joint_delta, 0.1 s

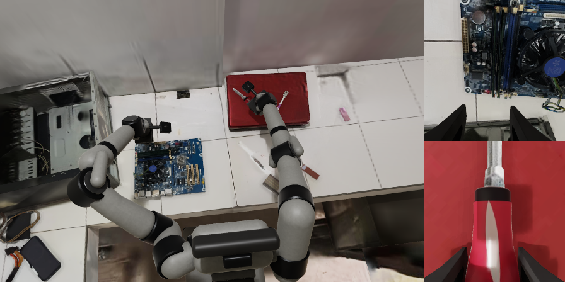R joints -46 5 -19 -35 -11 38 -40, 633 -201 80, 35 17 -92, 61 -78 9, 42. L joints 40 149 48 -112 53 21 -52, 466 281 171, 0 0 -100, -100 -3 0, 35. Camera -33 45 1291, 38 -2 -92, -9 -100 -1

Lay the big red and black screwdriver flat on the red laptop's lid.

R499502496499504497498458 L500500500500500500500501
